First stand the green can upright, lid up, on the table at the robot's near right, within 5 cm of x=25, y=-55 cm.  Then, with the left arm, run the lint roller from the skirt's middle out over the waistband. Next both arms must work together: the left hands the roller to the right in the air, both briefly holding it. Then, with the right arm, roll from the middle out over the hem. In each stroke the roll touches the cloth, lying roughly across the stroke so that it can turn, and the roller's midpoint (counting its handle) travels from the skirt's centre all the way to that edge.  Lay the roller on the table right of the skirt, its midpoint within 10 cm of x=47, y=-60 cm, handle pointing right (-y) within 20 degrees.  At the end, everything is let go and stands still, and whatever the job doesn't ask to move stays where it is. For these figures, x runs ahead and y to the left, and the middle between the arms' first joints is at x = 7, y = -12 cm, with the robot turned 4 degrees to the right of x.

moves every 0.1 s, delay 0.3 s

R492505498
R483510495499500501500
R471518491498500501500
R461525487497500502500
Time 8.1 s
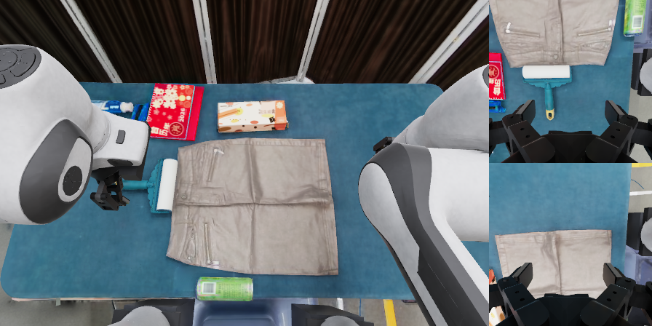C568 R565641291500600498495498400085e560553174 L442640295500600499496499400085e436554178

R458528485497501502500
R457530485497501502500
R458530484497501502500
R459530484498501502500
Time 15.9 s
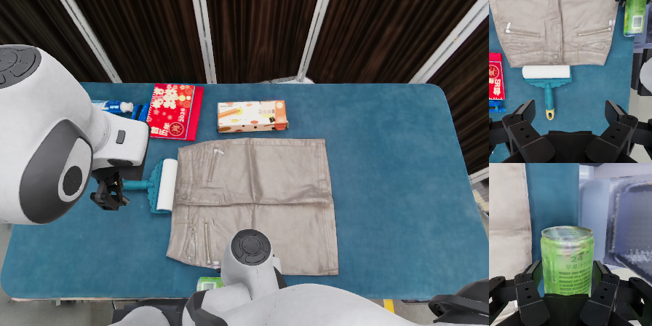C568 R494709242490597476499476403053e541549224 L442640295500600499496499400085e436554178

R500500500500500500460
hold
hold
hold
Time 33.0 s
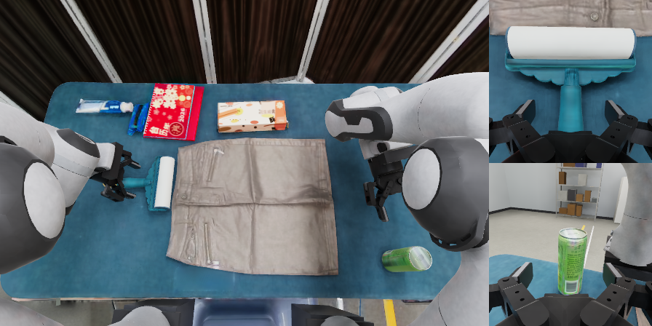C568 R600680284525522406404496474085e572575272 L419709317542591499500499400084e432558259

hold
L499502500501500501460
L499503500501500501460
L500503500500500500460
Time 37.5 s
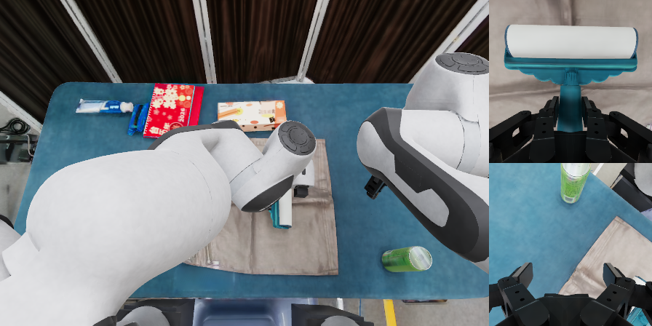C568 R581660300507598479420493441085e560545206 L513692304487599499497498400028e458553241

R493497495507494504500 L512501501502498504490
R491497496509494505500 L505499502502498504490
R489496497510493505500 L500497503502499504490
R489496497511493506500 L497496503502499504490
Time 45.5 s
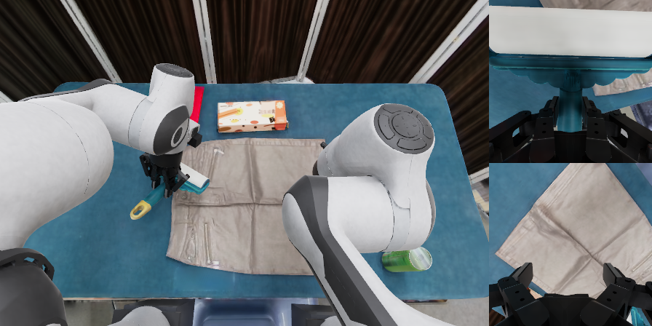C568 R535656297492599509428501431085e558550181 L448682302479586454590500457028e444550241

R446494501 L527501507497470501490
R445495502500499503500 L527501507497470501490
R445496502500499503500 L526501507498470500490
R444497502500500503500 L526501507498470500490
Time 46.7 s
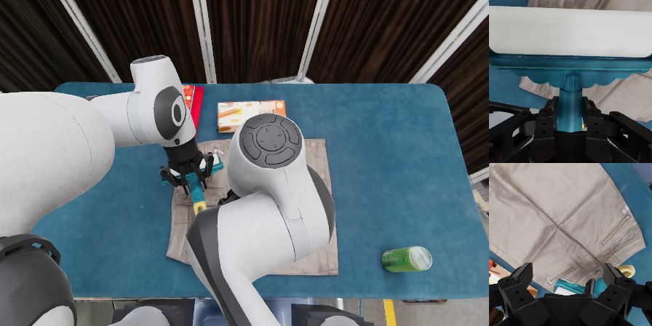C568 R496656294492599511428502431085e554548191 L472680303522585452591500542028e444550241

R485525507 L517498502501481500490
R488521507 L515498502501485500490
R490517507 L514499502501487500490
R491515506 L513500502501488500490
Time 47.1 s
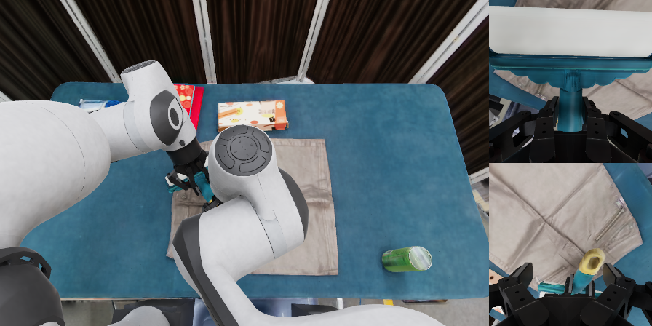C568 R492664294491599509428500430085e552547199 L476680303531585457581500559028e443549239

R492513505 L512500502501490500490
R493508505 L509501502501492500490
R493508504 L508501503501494500490
R494508504 L507501503501496500490
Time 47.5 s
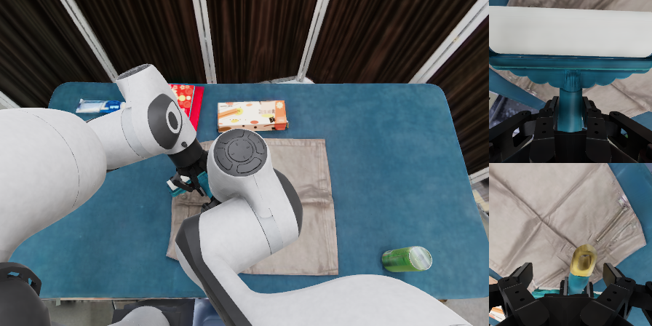C568 R491669295491599509428500430085e551546204 L478680303535585460575500566028e442549238

R493509504 L507501503501496500490
R494509504 L506501504501497500490
R494507503 L505501503
R495504503 L503500502
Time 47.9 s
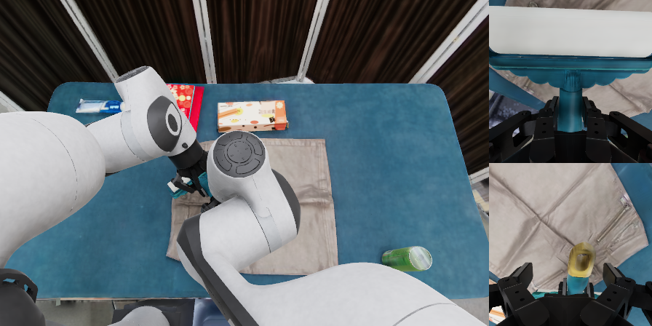C568 R490671295491599509429500430085e550546207 L479680303536585461573500568028e442549237

R495502503
R495501503
R495500503
R496500502
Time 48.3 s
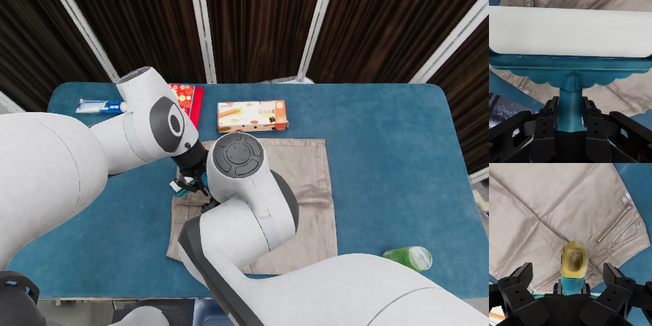C568 R490673295491599509429499430085e550546209 L480680304536585463572500570028e442549237

R497500501
hold
hold
hold
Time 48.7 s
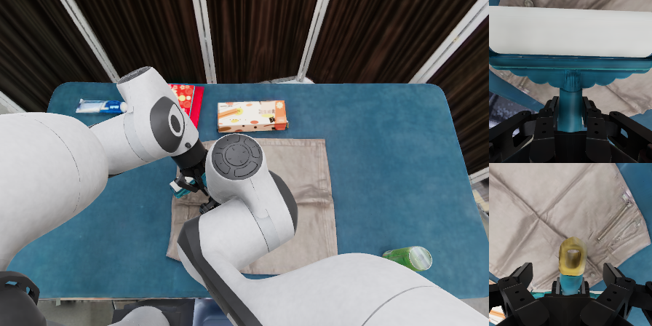C568 R489673296490599510429500430085e550546209 L480680304536585463572500570028e442549237

hold
R499499499500500500460
R498499498500500500460
R498499498500500500460
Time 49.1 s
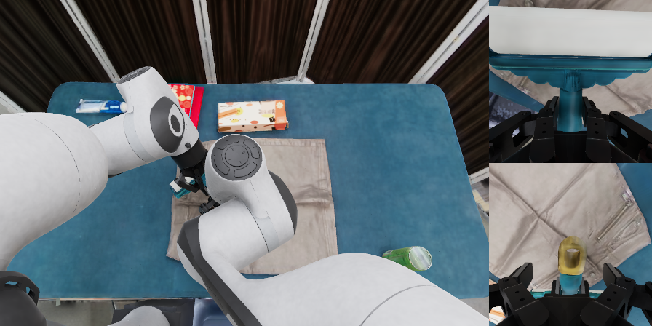C568 R489673296490599510429500430083e550546209 L480680304536585463572500570028e442549237

R498499498500500500460
R499499498500500500460
R500499499500500500460
R500499499500500500460
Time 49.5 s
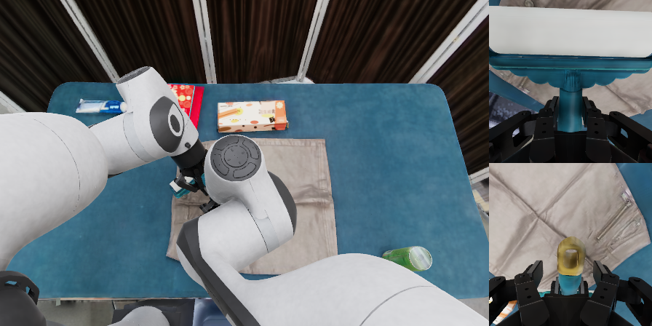C568 R488673296490599510429500430046e550546209 L480680304537585463572500570028e442549237

R500499499500501500468
R501499499500501500470
R501499499500501500470
R501499499500501500470
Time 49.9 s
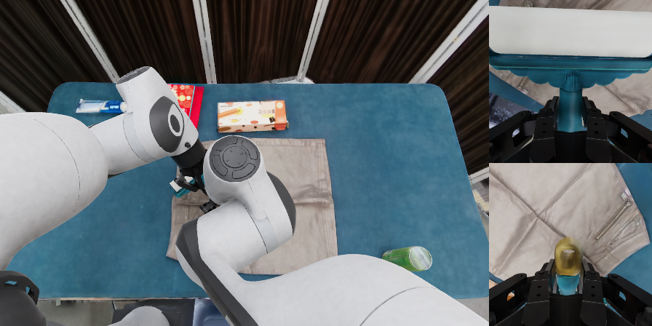C568 R488673295490599510429500430029e549546209 L480680304537585463571499570028e442549237

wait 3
L500500499499500500540
L499499499499500500540
L497495501499500500540
L495491505500500500540
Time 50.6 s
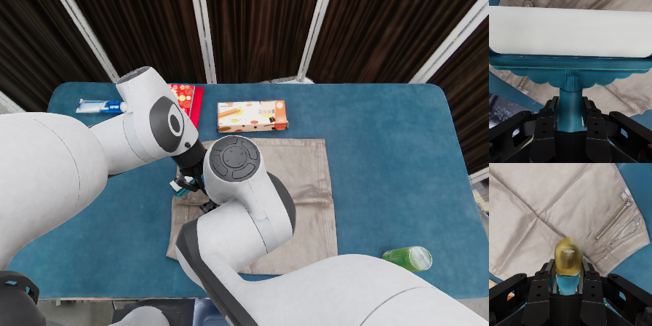C568 R488673295490599510428500431029e549546209 L480680304537585463572500570032e442548237

R503501501500495500490 L491482510500500500540
R506504503500491501490 L487474514500500501531
R513509507501483501490 L482467517501500501522
R517514510501478502490 L477464518501499502514
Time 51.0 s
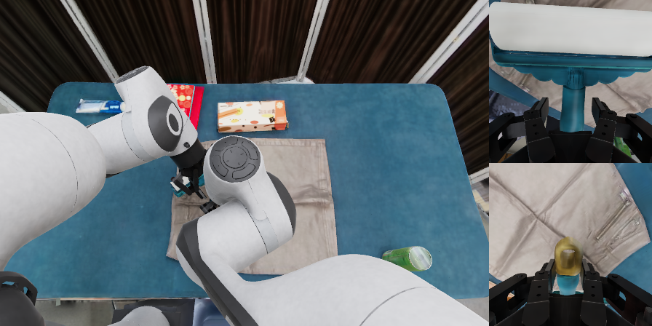C568 R488673295490599510427500431029e550546209 L480678304538585462571500570062e442548236

R519518512501474503490 L473464516501499502505
R518521512500472503490 L471465514
R517523513500471503490 L468467512
R516524513500470503490 L466470510
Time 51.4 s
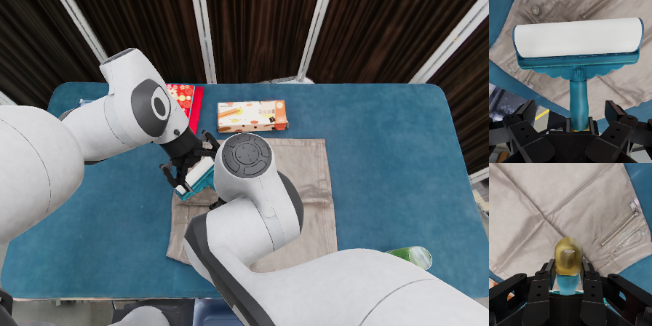C568 R494675297489599509439501420029e550546211 L475668308538585462572499569085e439547233

R516525513501470503490 L464472508
R516525512501470503490 L463474507
R516526511501470503490 L462475506
R516527511501470503490 L462475506
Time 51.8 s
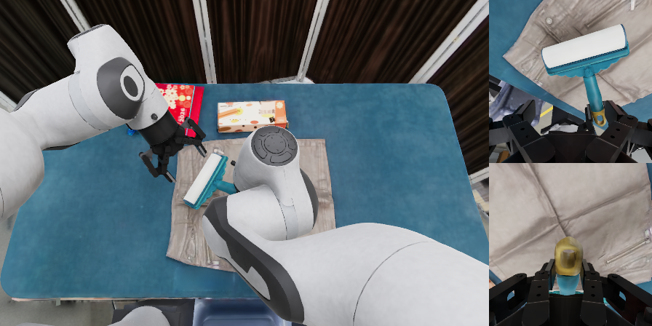C568 R502681301485599505466500406029e552546218 L464658310538585463572499570085e436546229

R515527510501476503490 L465477506
R515527509500482503490 L467479506
R514528508500489502490 L478487505
R514528507500493502490 L487493504
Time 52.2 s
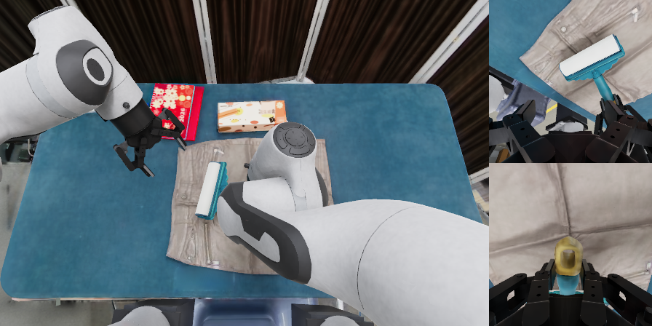C568 R508687303483599501491500400029e552547225 L454651311538585463571500571085e434546226

R517527506501496502490 L494498504
R520525504500497501490 L496501503
R530520503500497500490 L496501503
R539516502 L496501504
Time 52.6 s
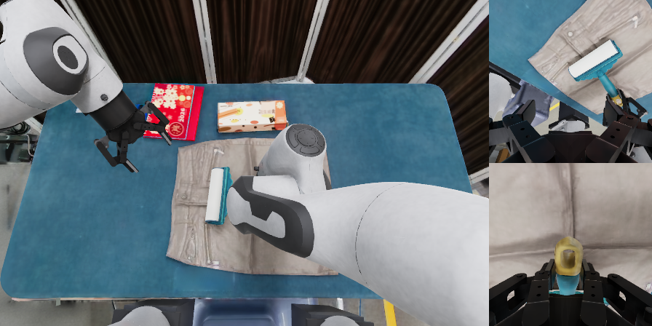C568 R511693304482598500496500400029e553548230 L450648311538585463570500571085e433546225

R548514501501498499490 L497501504
R553513500501498498490 L498501504
R553511499501498498490 L499501503
R553509498501498497490 L500502502
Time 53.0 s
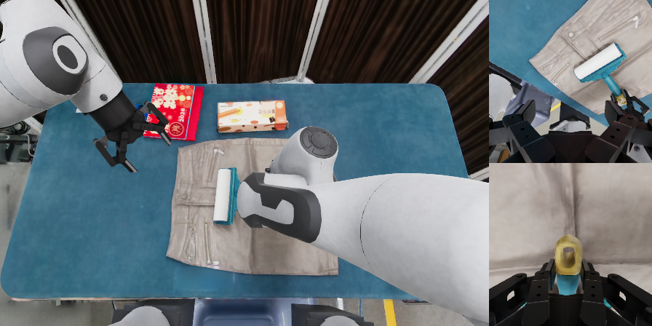C568 R522696305483598500497499400029e554549233 L449648311537585463571500570085e433546225

R553507498501497497490 L501502501
R554506498501497497490 L501502501
R541504498501497497490
R541504498501497497490
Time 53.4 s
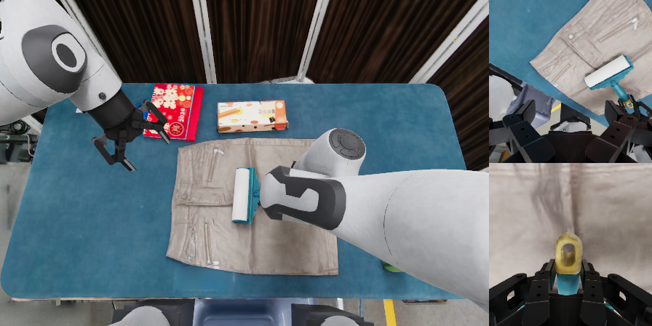C568 R537699305485599500495499400029e557549233 L449648312536585463572500570085e433546225

R542504498501496497490
R548504498501496497490
R540504498501496498490
R542504497501496498490
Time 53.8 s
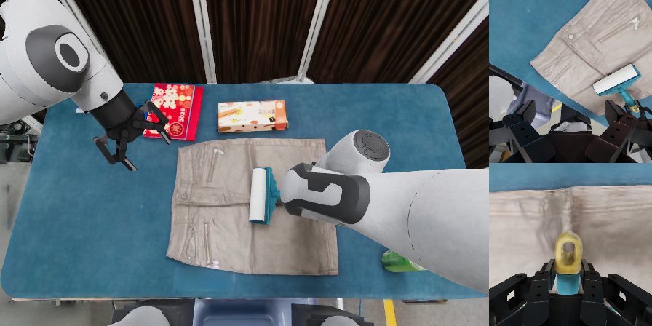C568 R548699305487599500495499400029e560549233 L449648312536585463572500570085e433546226

R543505497500496497490
R548505497500496497490
R538505497500496497490
R540506497500497498490
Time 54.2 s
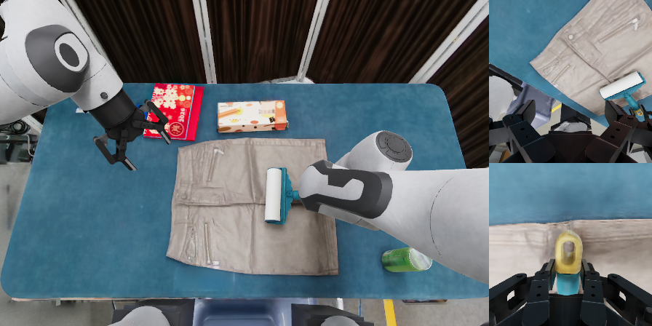C568 R560700305489599500495500400029e562549233 L449648312536585463572500570085e433546226

R542506497500496498490
R548507497500496497490
R539507498500496498490
R540508499499496498490
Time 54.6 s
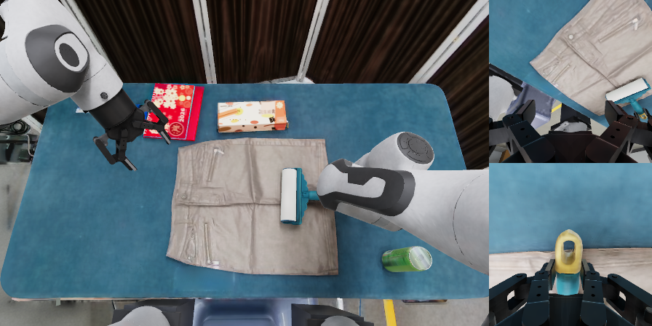C568 R570700304490600501495500400029e565549233 L449648312536585463572500570085e433546226

R542509500499496498490
R548510501499496497490
R539510502499496498490
R542508503499496499490
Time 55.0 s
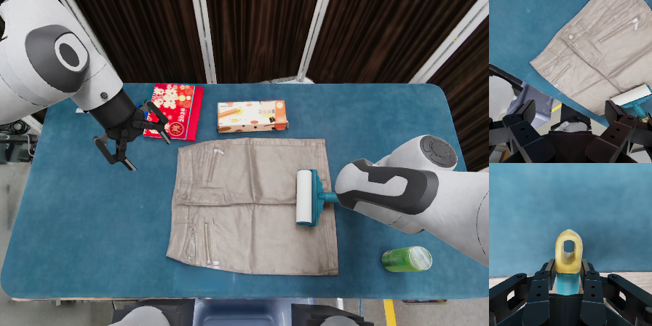C568 R581700303493600501495501400029e567549233 L449648312536585463572500570085e433546226

R544506505499496499490
R550503506499496499490
R540503505498496500490
R541502505498496503490
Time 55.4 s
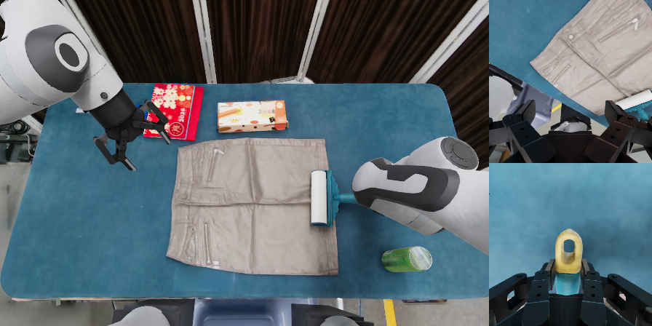C568 R592700303494600502495501400029e570549234 L449648312536585463572500570085e433546226

R542502506498496506490
R547500508498496508490
R537502507498497507490
R538510508499497507490
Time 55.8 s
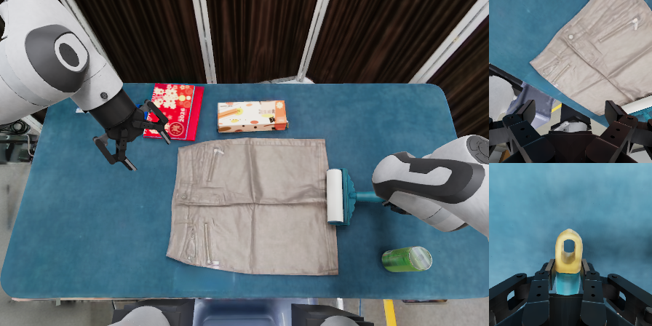C568 R604699304494600502496502400029e573550235 L449648312536585463572500570085e433546226

R535518508499497508490
R534523508499496508490
R533524507499496508490
R524520506499497506490
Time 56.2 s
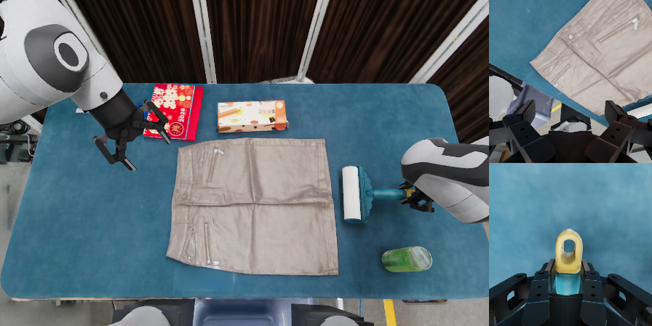C568 R616698305488599502495501400029e578552238 L449648312536585463572500570085e433546226

R517521506499497505490
R511521505499497504490
R508521505499497504490
R508520504499497504490
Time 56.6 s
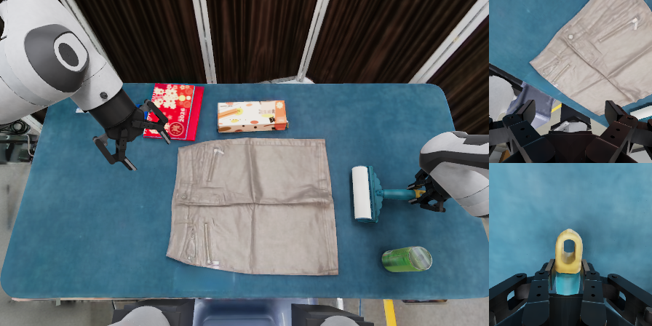C568 R623702306484599501495501400029e583555243 L449648312536585463572500570085e433546226

R508519503500497504490
R508518503500497503490
R508519502500497503490
R507521503499497503490
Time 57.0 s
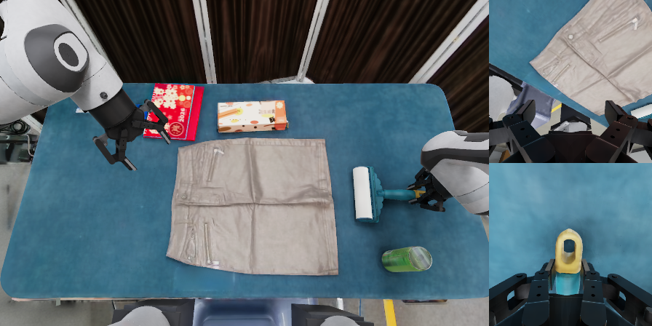C568 R624705307483599501496500400029e585557246 L449648312536585463572500570085e433546226

R506520503499497503490
R505518503500498503490
R504516502500498503490
R503514502500498502490
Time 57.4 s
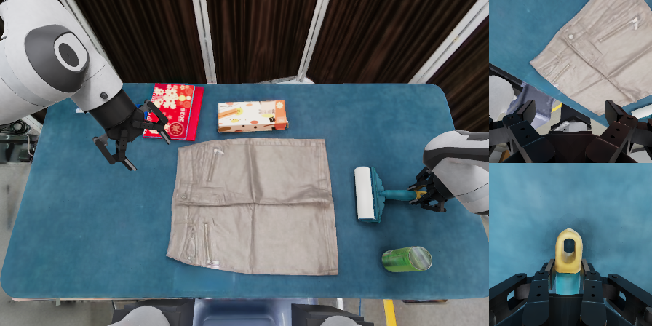C568 R625707307482598501497500400029e586558247 L449648312536585463572500570085e433546226

R503512502500498502490
R502512503500498502490
R502511502
R502508502
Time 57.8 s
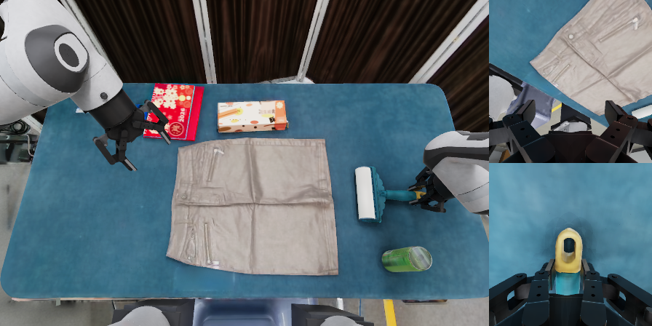C568 R626708307481598501497500400029e587560248 L449648312536585463572500570085e433546226

R501505501
hold
hold
hold
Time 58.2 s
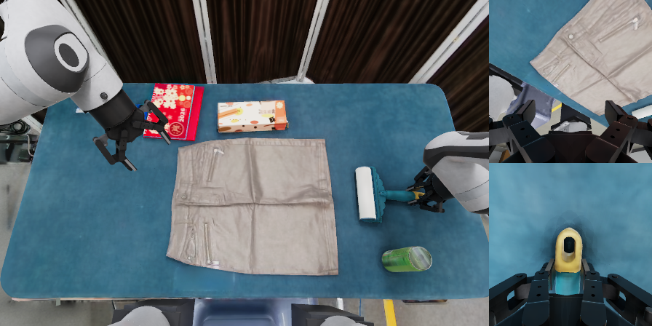C568 R626711308480598500498500400029e589561250 L449648312536585463572500570085e433546226

R499498500
R499498500500500500540
R499497500500500500540
R499495500500500500540
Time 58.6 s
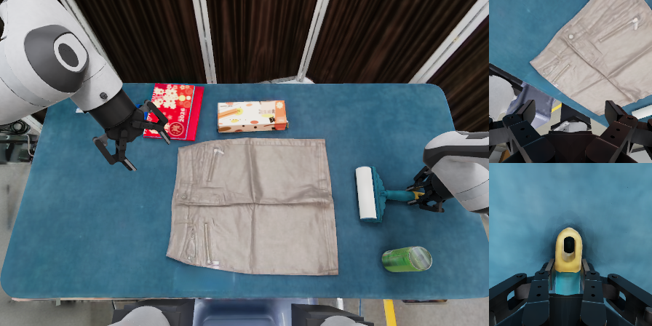C568 R626711308480598500498500400029e589562250 L449648312536585463572500570085e433546226

R499493499500500500540
R499481499500500500537
R499469498500500500528
R498452498500500500519
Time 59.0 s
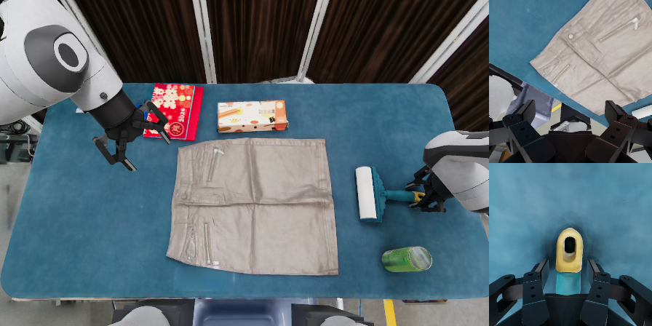C568 R627711308480598500498500400061e589561249 L449648312537585463571500570085e433546226

R499440496499500499510
R499433494
R498430492
R497449491
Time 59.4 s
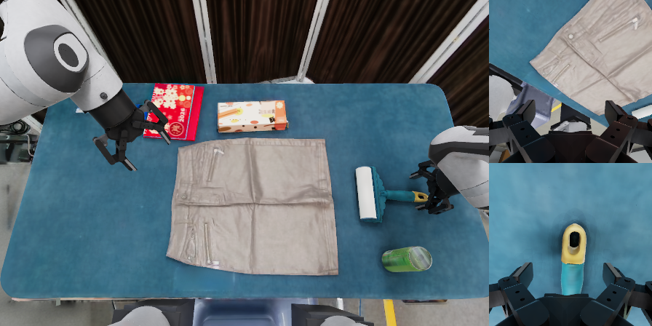C568 R627701310479598501500501400085e586557244 L449648312537585463571500570085e433546226

R496468491
R495486491
R494497490497501499500
R495501490497501499500
